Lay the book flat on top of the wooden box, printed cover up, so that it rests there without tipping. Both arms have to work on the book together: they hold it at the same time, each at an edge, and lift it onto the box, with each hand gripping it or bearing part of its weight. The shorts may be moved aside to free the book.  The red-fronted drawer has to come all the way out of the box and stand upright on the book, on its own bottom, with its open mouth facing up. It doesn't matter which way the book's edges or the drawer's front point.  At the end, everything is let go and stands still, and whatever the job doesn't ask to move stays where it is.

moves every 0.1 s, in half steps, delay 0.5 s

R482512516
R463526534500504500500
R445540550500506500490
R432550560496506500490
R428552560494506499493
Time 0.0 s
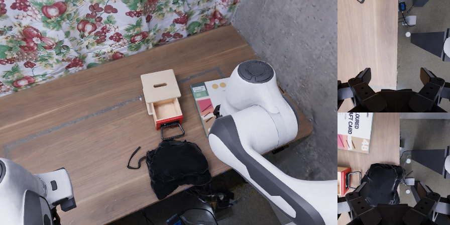C561 R546689328501600501537501407085e590604218 L428688276500600499540499408085e477605168

R424554563493508501494
R424554565495508502494
R424552565495508502494
R424552565496508500494
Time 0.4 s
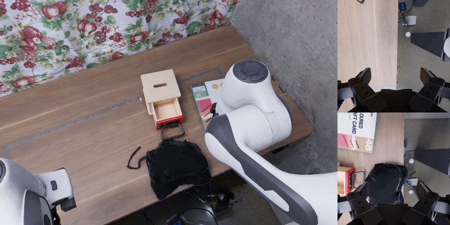C561 R543691332501600504537503407079e589602222 L428688276500600499540499408085e477605168

R423552567496510500494
R423552567496510500500
R423554567495510502493
R423556567495508502493
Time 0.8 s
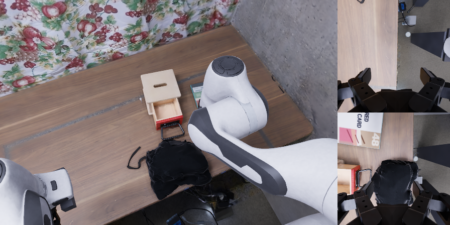C561 R533699342501600503534502406069e581597238 L428688276500600499540499408085e477605168

R425556567496508500495
R426560568497508501495
R427562571497508501495
R432562571498508499500
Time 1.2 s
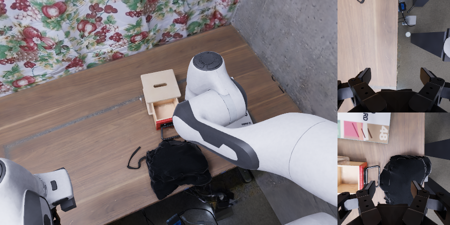C561 R523705351501600502531502405061e575596252 L428688276500600499540499408085e477605168

R441564570498506499500
R451564566
R461560559
R469552552
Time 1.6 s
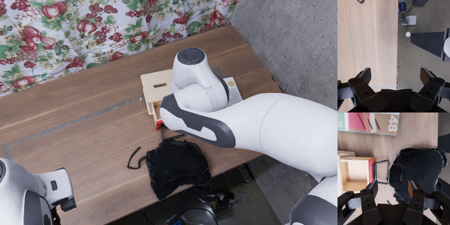C561 R514712360499600501528501404051e568598266 L428688276500600499540499408085e477605168

R477538538
R481532533
R484526528
R487524525
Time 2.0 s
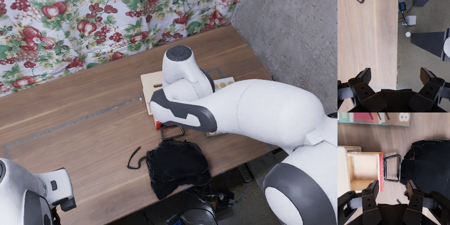C561 R507720368498600500526500403051e563602277 L428688276500600499540499408085e477605168

R488524523
R489524521
R490526522
R490526522
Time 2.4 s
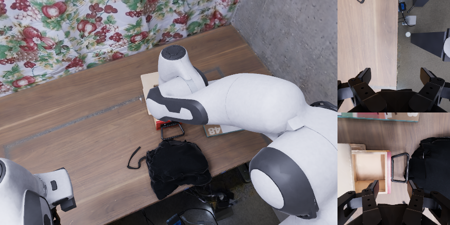C561 R504725372498600499526500403051e560605283 L428688276500600499540499408085e477605168

R492522518
R494518515
R495514511
R498510510
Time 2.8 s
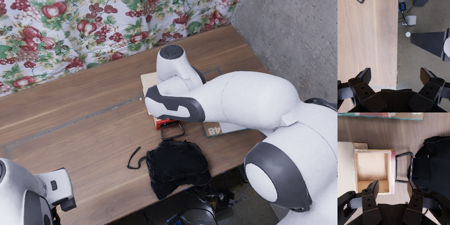C561 R503727374498600499526500403051e559606286 L428688276500600499540499408085e477605168

R497508507
R498506505
R499504502
hold
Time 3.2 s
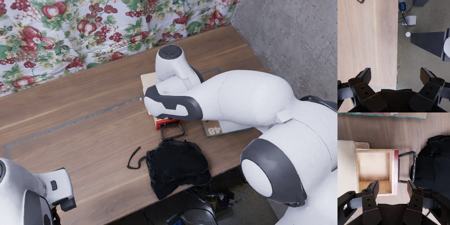C561 R503728376498600499526500403051e558608288 L428688276500600499540499408085e477605168

hold
hold
hold
hold
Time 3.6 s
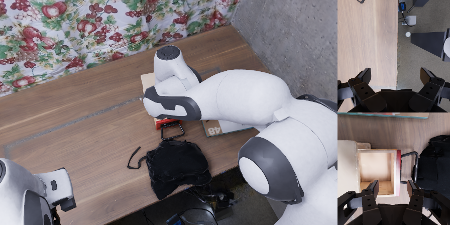C561 R502729377499600500525500403051e557608289 L428688276500600499540499408085e477605168

hold
R504518495
R508536492
R508554491
R509560489
R507556488498502499500
R507542490
R506532492
R505524493
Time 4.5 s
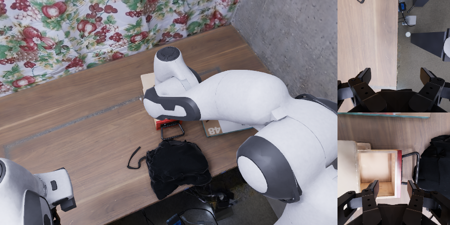C561 R502732377499600500525501403051e557609290 L428688276500600499540499408085e477605168

R504522495
R503522493
R503524493
R503524493
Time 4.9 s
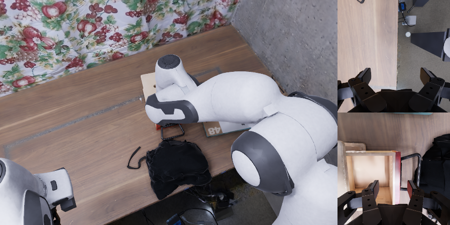C561 R503740376500600500525500403051e555611293 L428688276500600499540499408085e477605168

R505520493
R505514493
R504508495
R504504495
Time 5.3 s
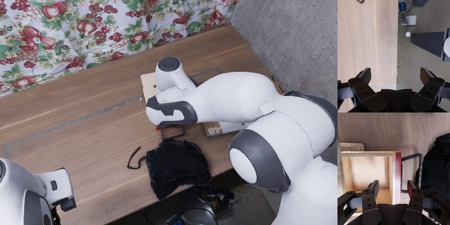C561 R503742376500600500525500403051e555612294 L428688276500600499540499408085e477605168

R504502495
R504502495
R504502495
R502500495
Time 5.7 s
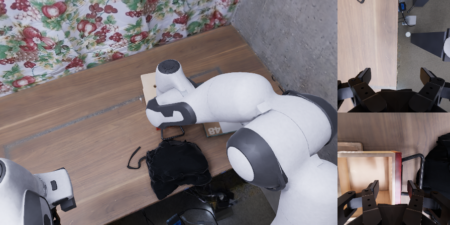C561 R503744376500600500525500403051e554613295 L428688276500600499540499408085e477605168

hold
hold
hold
R500496500
R501496498
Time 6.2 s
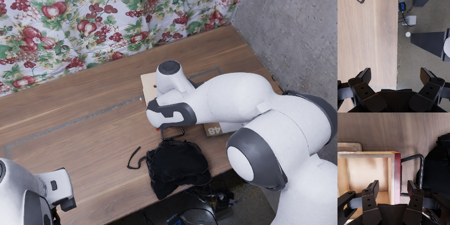C561 R503745376500600500524500403051e554613295 L428688276500600499540499408085e477605168

hold
R501496498
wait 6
R500500500500500500460
R500500500500500500460
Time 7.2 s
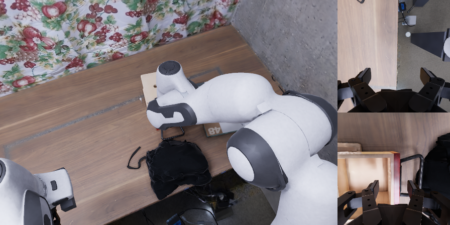C561 R503745376500600500524500403051e554613295 L428688276500600499540499408085e477605168

R499500502500500500460
R499500502500500500462
R499500502500500500471
R499500502500500500480
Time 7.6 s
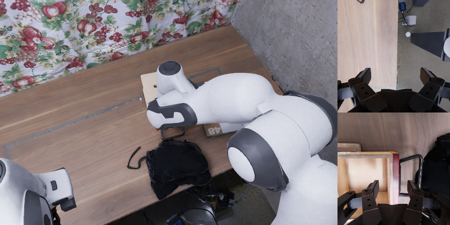C561 R504745375500600500524500403048e554613295 L428688276500600499540499408085e477605168

R500504500500500500484
R501506498498500499484
R502508496498500499485
R502508496
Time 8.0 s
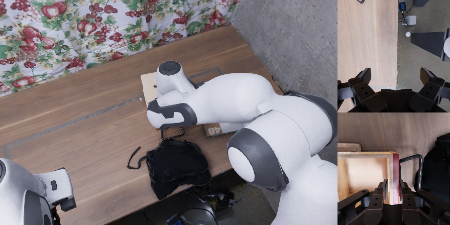C561 R503745375500600500524500403019e554613295 L428688276500600499540499408085e477605168

R502508496
R502508496
R502508496
R505502478
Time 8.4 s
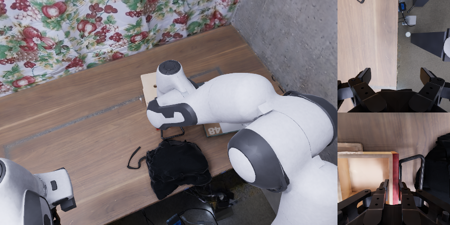C561 R503744376499600501525501403016e555612294 L428688276500600499540499408085e477605168

R510494458
R516492433
R521492411
R517492420
R518476425
R515460430
R510434448502500501486
R504406467503500503485
R498412484505500504485
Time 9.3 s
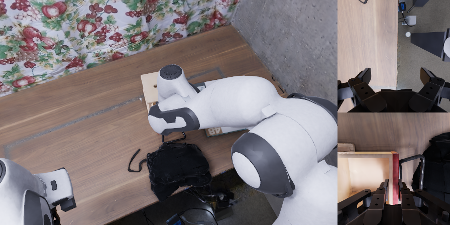C561 R505744370500600500524500403016e556610291 L428688276500600499540499408085e477605168

R496426494505502504490
R493446497502502505490
R493462497
R490468498
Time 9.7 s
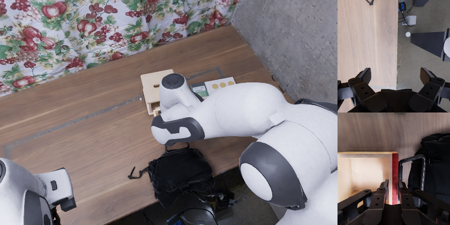C561 R508742360502600498525498403015e558606285 L428688276500600499540499408085e477605168

R489468500
R490468502
R493474501
R495484502
